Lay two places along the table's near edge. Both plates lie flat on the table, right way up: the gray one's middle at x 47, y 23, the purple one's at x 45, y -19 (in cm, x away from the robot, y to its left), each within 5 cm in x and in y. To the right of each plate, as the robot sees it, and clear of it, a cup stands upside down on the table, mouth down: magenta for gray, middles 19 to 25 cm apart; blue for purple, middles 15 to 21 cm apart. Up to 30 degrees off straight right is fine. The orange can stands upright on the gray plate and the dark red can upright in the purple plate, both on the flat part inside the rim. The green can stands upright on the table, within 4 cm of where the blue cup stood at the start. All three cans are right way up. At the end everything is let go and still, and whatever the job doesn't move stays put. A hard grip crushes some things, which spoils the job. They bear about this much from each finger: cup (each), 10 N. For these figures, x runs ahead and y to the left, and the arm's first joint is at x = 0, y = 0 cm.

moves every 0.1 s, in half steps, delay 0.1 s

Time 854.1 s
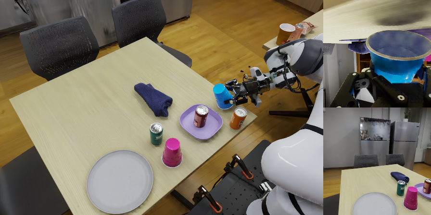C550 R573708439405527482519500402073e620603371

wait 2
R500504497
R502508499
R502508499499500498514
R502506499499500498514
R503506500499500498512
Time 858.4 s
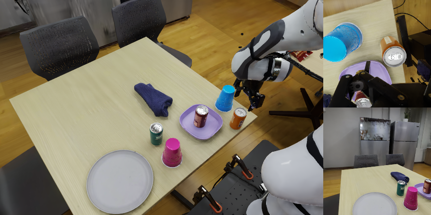C550 R590692412497600497544499410087e590543333

R504496475507500492500
R503494478505500496500
R503492480
R503492480
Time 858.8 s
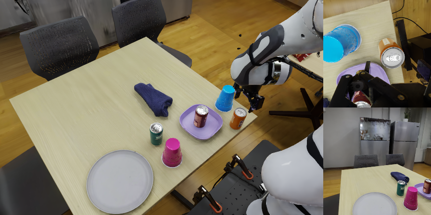C550 R590692411500600498544499410087e590543332

R503492480
R503492483
R501494487
R500496493
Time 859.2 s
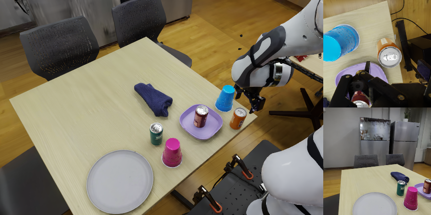C550 R591692409500600500544500410087e590542331

hold
hold
R501502504
R501504504
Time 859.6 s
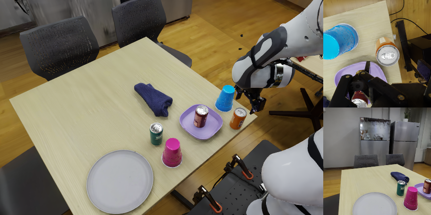C550 R590691408500600500544500410087e590541329

R501504504
R501504504
R501504504
R501504504
R501504504
R501504504
R501504504
R501502504
R501502504
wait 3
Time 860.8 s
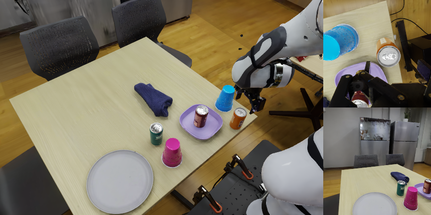C550 R590692409500600500544500410087e590542330

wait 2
R500508500
R498516501
R498536501
R498554504
R498566504
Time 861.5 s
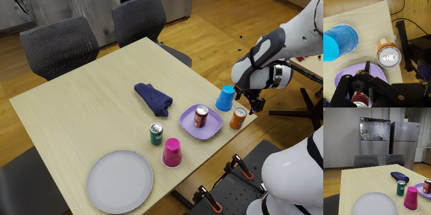C550 R590695409500600500545500410087e590543333

R499572506
R499564506
R498552507
R498536507
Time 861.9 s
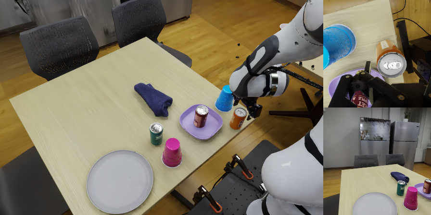C550 R591704409500600500545500410087e590547340

R496522505
R496510505
R498502504
R497498502502502499460
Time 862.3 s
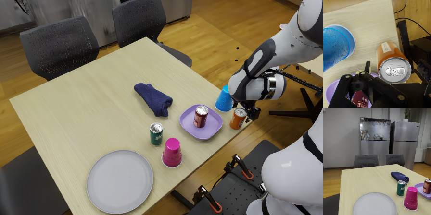C550 R591707409500600500544500410087e591549344

R497498502502502499460
R496498501500502500460
R497498500500500500460
R499498498500500500460
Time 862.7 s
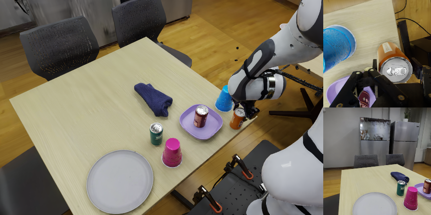C550 R590707410500600500544500410058e590549344

R499500498500500500460
R499500498500500500460
R499500498500500500460
hold
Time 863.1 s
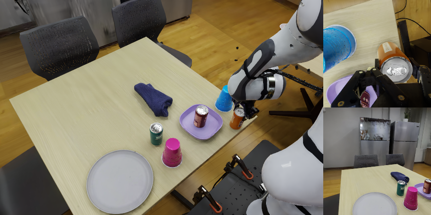C550 R590707410500600500544500410058e590549343

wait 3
R499490498
R499480498
R496454498
R494428495
R475402483
R457384469
R428376449
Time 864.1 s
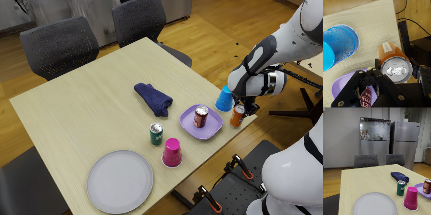C550 R588699411501600500544500410058e589545337

R407374434
R427404442
R457436455
R487466469
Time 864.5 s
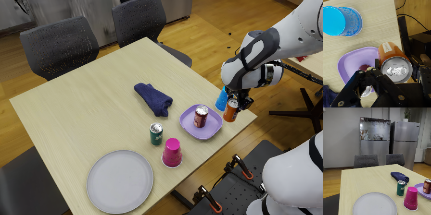C550 R576685405501600501545500411058e586539324

R502484479
R504490485
R502490489
R501488492
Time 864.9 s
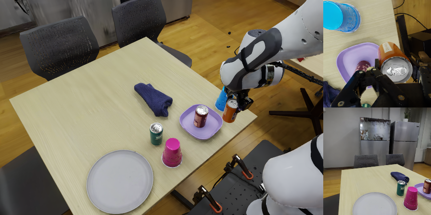C550 R576685403501600500544500410058e586538320

R501488494
R500490497
R500494497
hold
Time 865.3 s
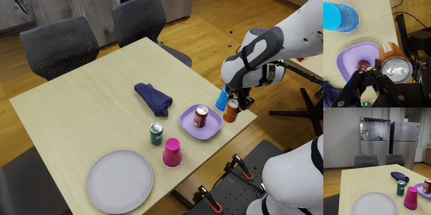C550 R576683403500600500543500410058e586538319

hold
hold
hold
hold
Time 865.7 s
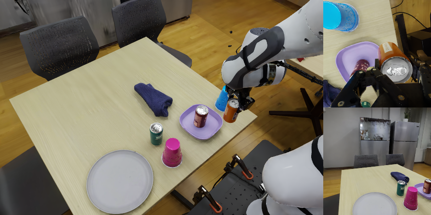C550 R576683402500600500544500410058e586537318

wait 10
R488498497
R476492491
R452480478
R432470465
R430466459
R427458452
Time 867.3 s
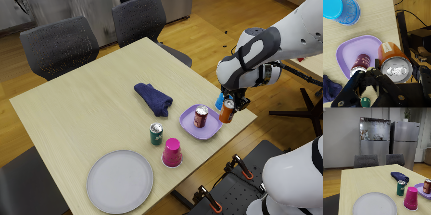C550 R568682400500600499545500411058e585537316

R426454447
R428452446
R425452446502502499490
R424452444502498499490
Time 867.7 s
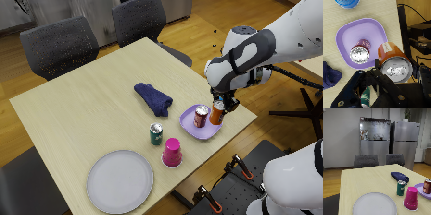C550 R557677394499600499546500411058e583536309

R427454445
R425458446502490499490
R424464444503484498490
R425468446503482498490
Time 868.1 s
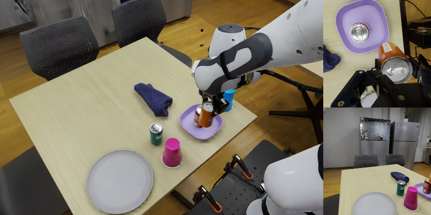C550 R544672388499600499552500414058e582535302

R425476446502478499490
R424482447502476499490
R425486449502474499490
R422490448502472499490
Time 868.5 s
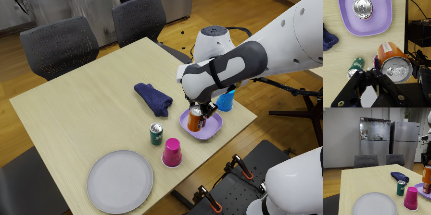C550 R532670380500600500562500422058e581535298

R419490450502470499490e503500498
R420490455500470500490e501500504
R416490457500468500490
R418492463499468498490
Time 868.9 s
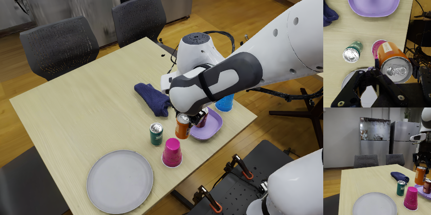C550 R519669372499600501573501432058e580535297

R418496466499468498490
R414500464500468497490
R411502464500468497490
R414504464500468497490
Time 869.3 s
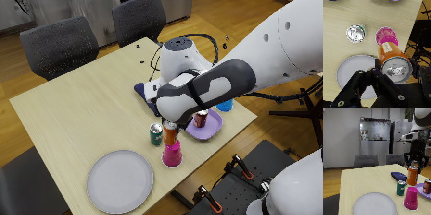C550 R507669365499600500583501444058e578535299

R412512465500468497490
R413522467500468497490
R416528470500470497490
R417540472499476498490
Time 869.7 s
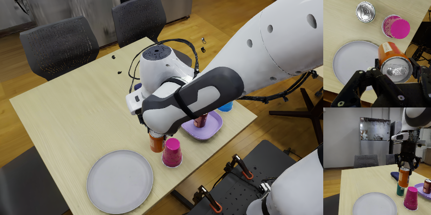C550 R495670358500600500591500459058e574536304

R415548473500482500490
R415554476501488502490
R413558472501492502490
R411560471
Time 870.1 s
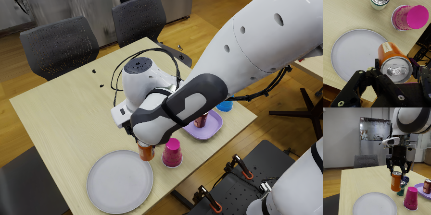C550 R485677353500600499595500467058e568539312

R411560471
R410562469
R410562469
R413562472
